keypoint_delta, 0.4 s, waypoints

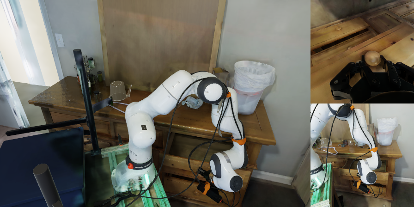R 276 999 830, -23 66 71, -81 -53 23, 46. Camera 817, 0 52 85, 100 0 0

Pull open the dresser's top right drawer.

R500500499472482509528518494
